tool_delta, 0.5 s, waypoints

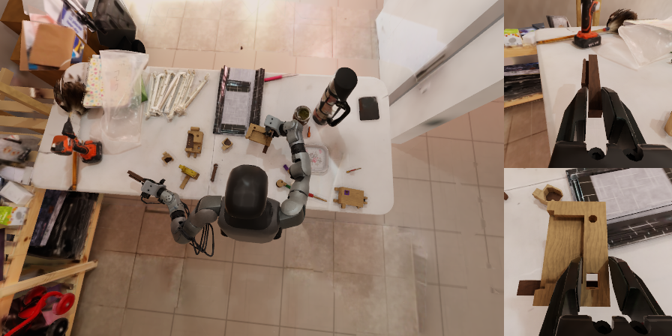R 62 944 391, -65 72 23, 35 1 94, 28. L -509 965 149, -85 20 49, 50 -3 87, 15. Camera 1044, -1 98 21, 100 1 0

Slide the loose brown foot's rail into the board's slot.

R508503496499502498485 L500500500500500500485
